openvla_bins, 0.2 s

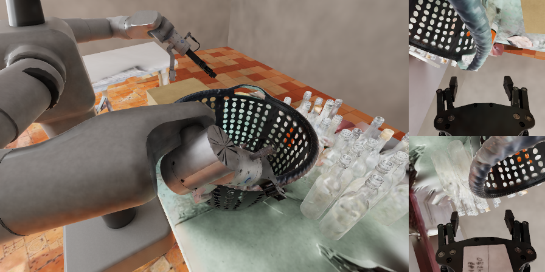R 150 83 431, 60 22 77, -27 -85 45, 69. L 31 -261 837, 75 61 26, -9 -30 95, 69. Camera 692, 2 -76 -65

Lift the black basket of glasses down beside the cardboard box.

128 128 128 128 128 128 255 128 127 128 128 128 128 255
